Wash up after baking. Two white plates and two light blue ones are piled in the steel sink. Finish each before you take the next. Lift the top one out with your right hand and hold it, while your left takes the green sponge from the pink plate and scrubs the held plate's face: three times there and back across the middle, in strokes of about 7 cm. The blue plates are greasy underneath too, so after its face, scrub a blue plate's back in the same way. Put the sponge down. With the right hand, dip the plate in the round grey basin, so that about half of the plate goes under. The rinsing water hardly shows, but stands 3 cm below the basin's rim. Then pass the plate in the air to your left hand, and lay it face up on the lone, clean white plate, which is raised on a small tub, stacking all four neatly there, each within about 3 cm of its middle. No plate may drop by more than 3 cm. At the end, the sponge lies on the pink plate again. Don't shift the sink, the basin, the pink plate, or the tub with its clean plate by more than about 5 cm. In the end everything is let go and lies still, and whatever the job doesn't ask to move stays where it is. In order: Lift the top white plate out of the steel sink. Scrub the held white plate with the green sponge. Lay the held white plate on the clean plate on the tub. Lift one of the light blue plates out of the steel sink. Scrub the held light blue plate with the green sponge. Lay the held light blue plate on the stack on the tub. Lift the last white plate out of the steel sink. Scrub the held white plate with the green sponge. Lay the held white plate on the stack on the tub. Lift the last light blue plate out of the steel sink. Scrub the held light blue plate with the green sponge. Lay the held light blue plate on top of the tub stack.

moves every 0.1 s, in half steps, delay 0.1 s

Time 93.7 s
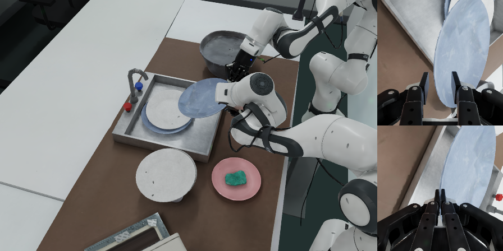C551 R541745497455582464418446482004e681669550 L533735462479582553440447559032e606660329

R488500504 L501504494
R490502503 L501504496
R494502503 L499502496
hold
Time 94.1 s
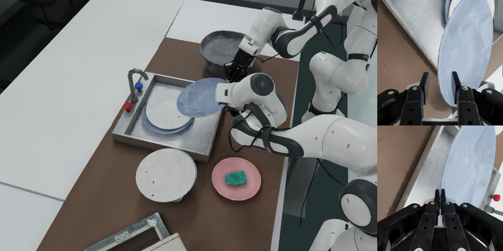C551 R539745498454581464418445481004e680668549 L533736462479582553440447560032e606660329

hold
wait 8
L498518512
L493538523500498500500
L489556536500496500500
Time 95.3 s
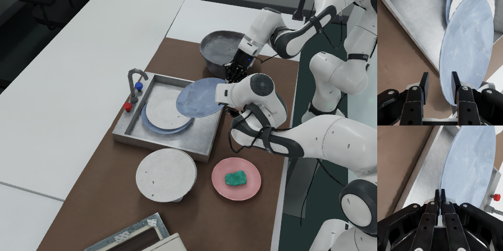C551 R539745498454581464418446481004e680668548 L533736461479583552440447560032e606660329

L485570549502494502500
L485558549504494499500
L488540544504496499500
L489522536
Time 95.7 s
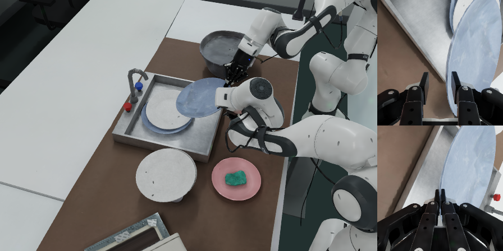C551 R539745498454581464418446481004e680668548 L532743463478583551439447560032e603660332

L492508531
L494502531
L494500531
R504502499 L494502529506498497468
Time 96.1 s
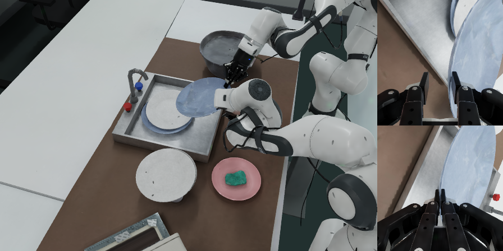C551 R539745498454581464418445481004e680668549 L532745464477583551439447559032e600660333

R504504499 L495504523504500497468
R504504499 L494504517502500498468
R504504499 L497502508500500498483
L502504502500500498495
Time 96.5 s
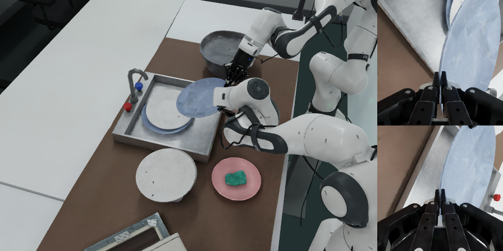C551 R539745498454581464418445481004e680668549 L531745467477582552439446558005e598661334

R499498496 L502502498500500498495
R499498494 L503500495500498500495
R499498494 L503500495
R499498494 L503500495
R499498494 L503500495
R499498494 L503500495
R499498494500500500522 L503500495
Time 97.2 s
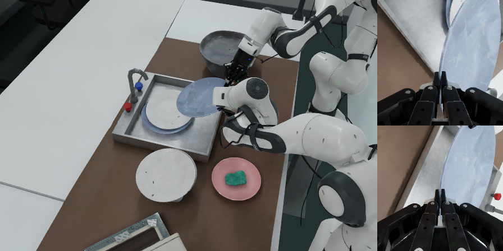C551 R539745499454581464418446482004e680668548 L531745468478582553439446558005e597661335

R499498494498500500522 L501500496
R499498494498500500522 L501500496
R500502500498502500509 L499498494
R499506506 L497498494
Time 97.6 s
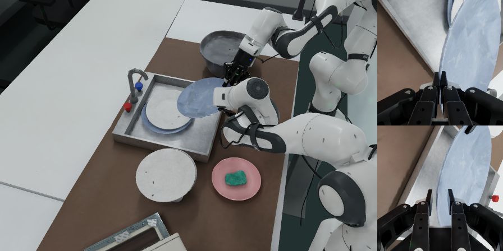C551 R539744497454581464419445481026e680668549 L531746468478582552438447557005e597661335

R499508508 L497496494
R499508508 L497496494
R499508506 L497496494
R499506504 L497496494
R500504502 L497496494
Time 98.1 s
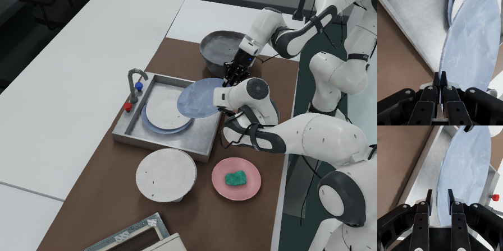C551 R539745498453581464419445482026e680668549 L531746468478582552437447557005e597661335

L497496496
R510476513498502502500 L497496496
R520450526497504506500 L499496496
R527438533495504507500 L499498496
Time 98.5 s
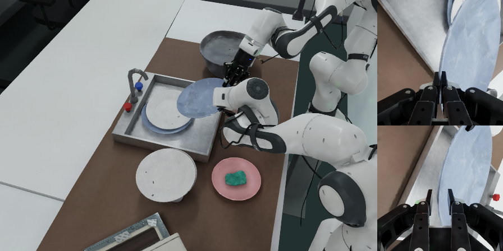C551 R539744498453580463419444482026e681669549 L531745467478582552438447558005e597661335

R514456526490506514500 L486504470499492504495
R500486516486508518500 L472510445499482506495
R485514506485510522500 L461516423499474508495
R484524500488506518500 L471512433499476506495
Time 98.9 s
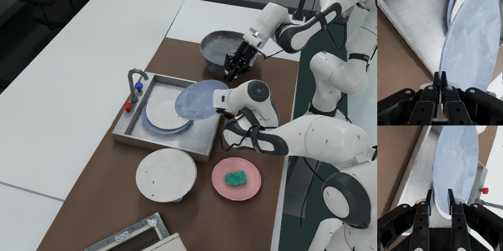C551 R539738502445574461423437490026e686672552 L529746463474582551438445556005e599660334

R472536500493504519513 L472512429499472508495
R454544504495500523513 L472512427501470508495
R437554513496500527512 L467514420501466510495
R447550511501500518500 L477512439501474508495
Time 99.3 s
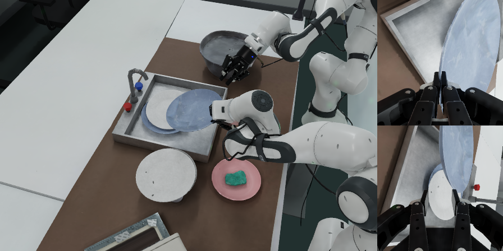C551 R535742503435564459430428498039e683673556 L523749453465581547434443549005e605660331

R444554520510496513500 L479512438501474508495
R440552531518494512500 L479512436501472508495
R430556546524492515500 L474516427501468510495
R435544543522492513500 L478512441501472508495
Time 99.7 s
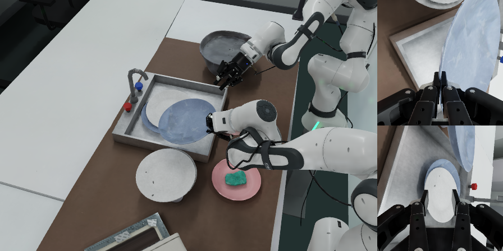C551 R530751505431559458436423499039e671673561 L518751442456579542431440541005e612661331

R432544546528490510500 L477512437501472510495
R430542550532486510500 L477512435501472510495
R426546561538484511500 L474514429502468512495
R435536554534486509500 L480510442501474510495
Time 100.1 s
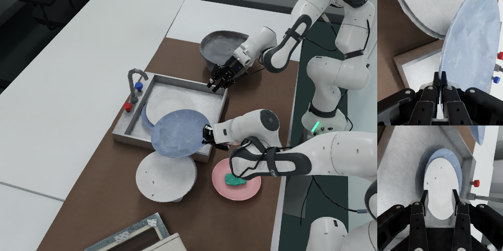C551 R523760510430559460439422490039e660675564 L514755431448578535428438532005e619662332

R434538552534486509500 L480512440502472512495
R434542552536486509500 L479512438502472512495
R431548556538486511500 L476514433504470512495e554526527
R438538549534488509500 L482508446504474512495
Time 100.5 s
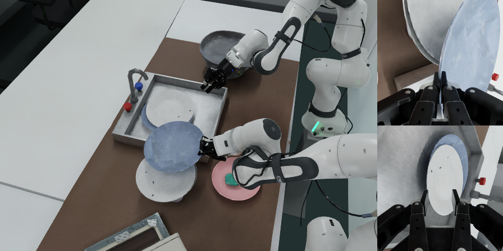C551 R516769517431562463441422479039e651677566 L509759420441576527427435523005e625665335

R446534536527490508500 L483506454504476512495
R455528524521492507500 L487502463503480510495
R460524520519492507500 L490500469503482510495
R464518517517492508500 L491498477503484510495
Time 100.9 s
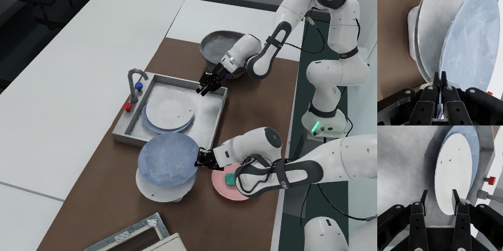C551 R512777520432565465442424471039e642679566 L506762411436574520428433515005e630668338

R466510517515494508500 L494496485503486508495
R466504517514494510500 L495494493503488508495
R468500517512494511500 L497492496503490508495
R468498517511494509500 L498492500505490507495
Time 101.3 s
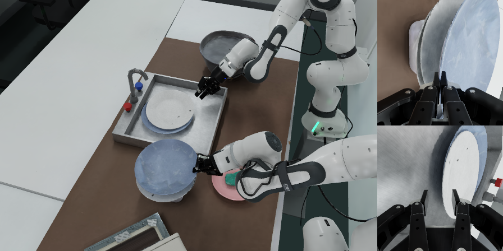C551 R510783520432566466442425469039e637680565 L504763406433572516428431512005e633669341

R468496515511494509500 L498492500505492507495
R466494515510494511500 L498494500505492505495
R468490515510494511500 L499492504505492505495
R469486512510494511500 L502490512505494505495
